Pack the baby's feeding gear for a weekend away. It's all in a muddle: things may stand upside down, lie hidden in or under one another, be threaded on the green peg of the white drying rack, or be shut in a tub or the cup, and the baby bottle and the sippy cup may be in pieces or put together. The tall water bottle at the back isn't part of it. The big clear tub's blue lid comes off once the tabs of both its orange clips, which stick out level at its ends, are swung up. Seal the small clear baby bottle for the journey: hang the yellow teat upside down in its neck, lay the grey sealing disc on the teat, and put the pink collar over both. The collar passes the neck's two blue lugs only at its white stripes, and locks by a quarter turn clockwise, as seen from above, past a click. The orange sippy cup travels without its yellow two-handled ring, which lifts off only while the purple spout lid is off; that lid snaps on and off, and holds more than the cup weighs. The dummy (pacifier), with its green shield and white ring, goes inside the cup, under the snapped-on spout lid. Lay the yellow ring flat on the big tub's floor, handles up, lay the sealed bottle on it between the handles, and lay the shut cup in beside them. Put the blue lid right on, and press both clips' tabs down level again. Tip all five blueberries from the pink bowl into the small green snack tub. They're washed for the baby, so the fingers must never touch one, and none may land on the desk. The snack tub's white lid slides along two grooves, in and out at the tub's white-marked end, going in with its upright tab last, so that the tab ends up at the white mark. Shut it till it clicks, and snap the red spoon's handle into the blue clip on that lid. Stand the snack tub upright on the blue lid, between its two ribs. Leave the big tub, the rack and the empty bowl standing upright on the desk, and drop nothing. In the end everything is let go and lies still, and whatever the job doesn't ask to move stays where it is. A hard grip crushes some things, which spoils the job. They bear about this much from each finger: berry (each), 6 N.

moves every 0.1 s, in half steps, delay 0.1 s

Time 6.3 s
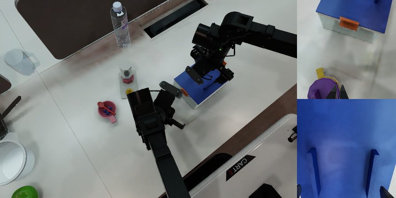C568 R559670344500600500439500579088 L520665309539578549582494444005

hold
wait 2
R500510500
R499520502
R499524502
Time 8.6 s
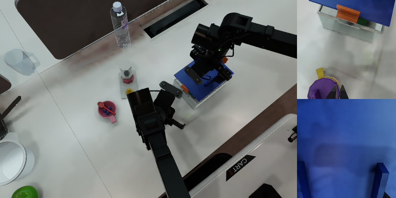C568 R558669344498600501439498579081 L520665309539578549582494444005

R579422531503500502490
R597430543505498506490
R608454551503498502490
R610474553
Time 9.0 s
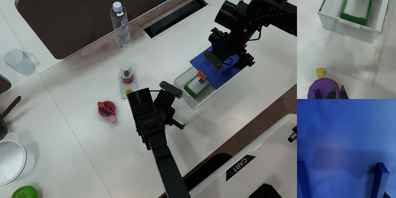C568 R573655351497600503439496579081 L520665309539578549582494444005

R606498548498496496490
R602512547496496495490
R585538543498496496490
R572556536498496499490
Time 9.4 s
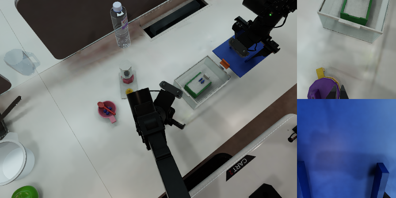C568 R595656361500600501440500580081 L520665309539578549582494444004

R554568531
R544574528
R536578525
R532578525503498502490
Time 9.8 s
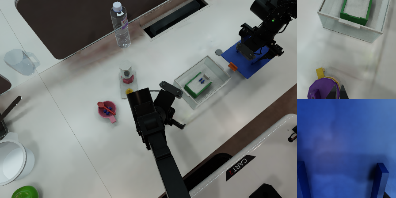C568 R607670366502600499439502579081 L520665309539578549582494444004

R527576524
R527576524
R517570517
R506558509
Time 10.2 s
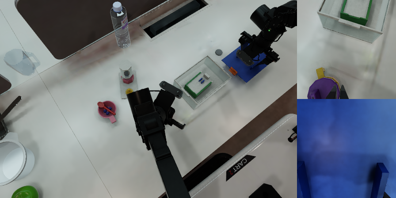C568 R613685369501600499439501579081 L520665309539578549582494444004

R497540505
R495530504
R496516502
R497508500
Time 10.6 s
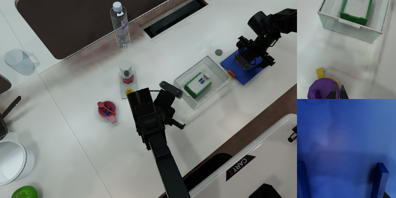C568 R614692371501600500439500579081 L520665309539578549582494444004

hold
hold
hold
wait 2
R501502498500500500514
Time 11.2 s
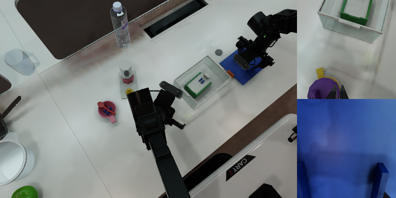C568 R613693371500600501439500579081 L520665309539578549582494444004

R501502498498500499507
R501502498498500499505
hold
hold
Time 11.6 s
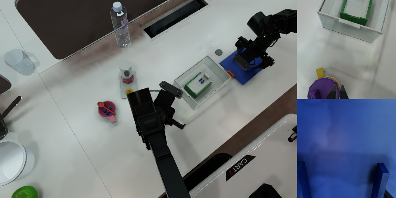C568 R613693371500600500439500579087 L520665309539578549582494444004

hold
R500464497 L472496463492476501500
R496428495 L441490427483454503500
R465408480501500498500 L423484407480440503500
R436410465503500495500 L425486406482438502500
R415424450500498493500 L427490405480438501500
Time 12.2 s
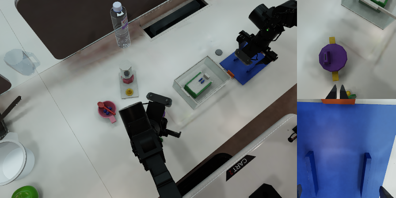C568 R609681369501600501438500578087 L510662296524583551595492469004

R412434448501500491500 L427490405482440502500
R407452444501502491496 L431490407483444500500
R404464442503504492500 L434490412483446500500
R401472443506504492500 L439492416486450500500
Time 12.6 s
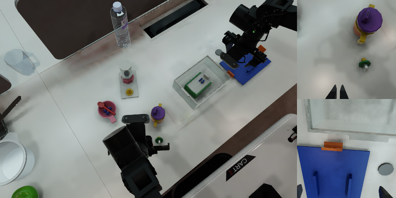C568 R590671359506600503435502576085 L496660279504588547599492507004

R400478444507502493500 L443492418487452501500
R400484444510502497500 L467494450492470501500
R401486445512504501500 L489500480494488501500
R410500451513504502500
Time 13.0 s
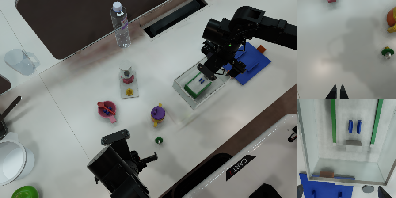C568 R569668348509599507434501575084 L487658267492591540595494532004

R416514456512502501500
R450540477505504496500
R483558493499504492500
R501536506499504494500
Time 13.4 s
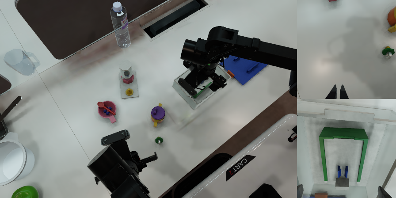C568 R555674340511599511433499574084 L487658266492591540594495533004

R500508507
R498490506
R498490503
R498490503
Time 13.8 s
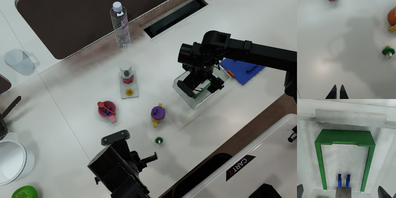C568 R556678341515598510434502575084 L487658266491591540594495533004

R498490503
R498490503
R498492503
R499494502
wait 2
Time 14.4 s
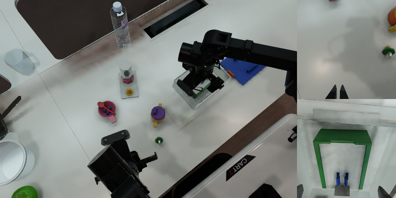C568 R555677341513598511434501576084 L487658266491591540594495533004

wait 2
R503524502
R505546506
R503552507
R498544506
R498534503
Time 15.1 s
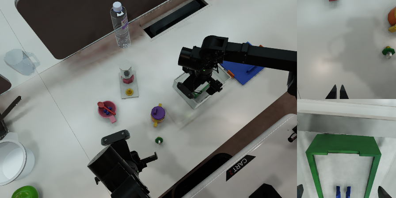C568 R557684341514598511435501576084 L487658266491591540594495533004

R500530503
R500518500
R499508502
hold
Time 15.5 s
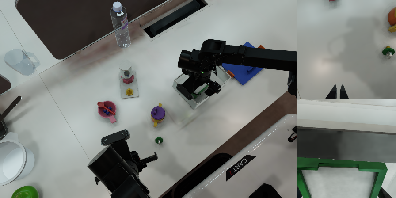C568 R557689342513598511435500576084 L487658266491591540594495533004

hold
hold
hold
R501502498500498500469
R501502498500500500469
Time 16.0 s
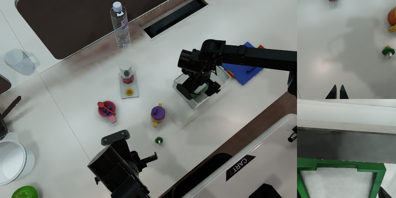C568 R557689342513599511435500576077 L487658266491591540594495533004

R498500499500500500482
R498500499500500500487
R498498499500500500487
R498500499500500500487
R498462499502500501490
R500426500504500505490
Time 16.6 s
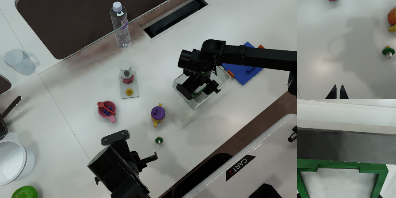C568 R556688342513599511435500576066 L487658266491591540594495533004

R504404498504500505490
R506398499504500505490
R504404483501516508490
R502406470498534513490
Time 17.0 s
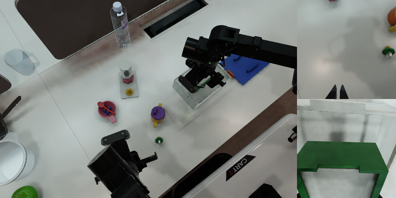C568 R555671342507599514436494576066 L487658266491591540594495533004

R495428452495554518490
R490448444491566523490
R486468439488572521490
R483472441488576521490
